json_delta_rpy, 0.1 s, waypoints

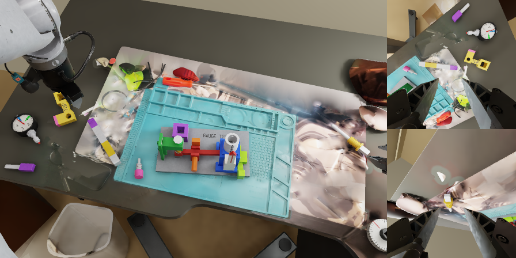R 481 -383 57, 46 45 -77, -70 71 0, 46. L 455 393 169, -1 0 -100, 62 78 -1, 46. Camera 83 40 790, 47 7 -88, 16 -99 0

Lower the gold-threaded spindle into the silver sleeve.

{"right": {"position": {"x": 3.3, "y": -8.3, "z": -6.6}, "rotation": {"roll": 0.1, "pitch": 0.0, "yaw": -0.3}, "grip": 0.57}, "left": {"position": {"x": 0.3, "y": 0.7, "z": 0.1}, "rotation": {"roll": -0.2, "pitch": 0.0, "yaw": 0.2}, "grip": 0.56}}
